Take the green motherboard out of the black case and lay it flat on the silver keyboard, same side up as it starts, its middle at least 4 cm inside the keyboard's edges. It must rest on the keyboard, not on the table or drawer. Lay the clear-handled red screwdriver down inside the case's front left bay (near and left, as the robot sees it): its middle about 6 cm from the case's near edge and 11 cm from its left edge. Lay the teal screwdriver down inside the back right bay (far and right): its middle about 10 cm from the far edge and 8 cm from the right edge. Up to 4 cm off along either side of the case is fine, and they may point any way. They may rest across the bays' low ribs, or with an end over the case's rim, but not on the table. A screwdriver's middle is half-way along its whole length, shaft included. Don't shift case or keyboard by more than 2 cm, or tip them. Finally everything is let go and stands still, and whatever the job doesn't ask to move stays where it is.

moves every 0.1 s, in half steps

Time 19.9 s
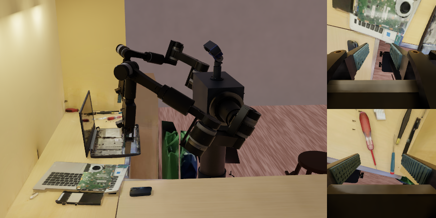C520 R436696785484598511465484592086 L459676597491600499479499598047 E500536

R507544555515486492500
R503518523504496497500
R501506504
hold
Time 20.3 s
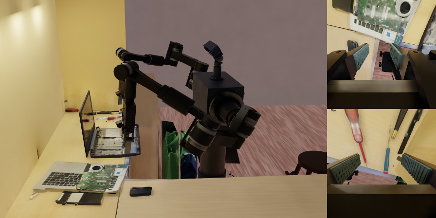C520 R437702792487598517459479589086 L459676598491600499479499598047 E500536

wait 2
R500500500500500500460
R500500502500500500460
R501500506500506500460
R501500510498512498470
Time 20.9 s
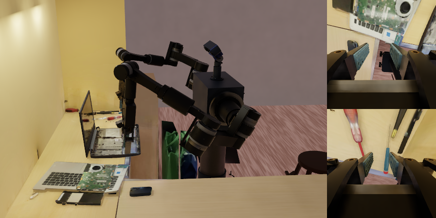C520 R437701793488598517461479590032 L459676598491600499479499598047 E500536

R500502514498506498490
R500502516
R500504516
R500506516
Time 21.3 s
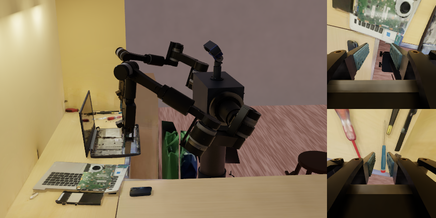C520 R438702796489598517463480591026 L459676598491600499479499598047 E500536

R501516512
R499524510
R497516506
R498510504
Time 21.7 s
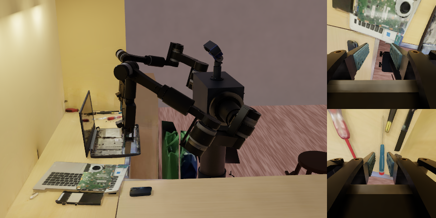C520 R437705798489598517463480591026 L459676598491600499479499598047 E500536

R500512502
R500512502
R500508502
R500504502500500500474
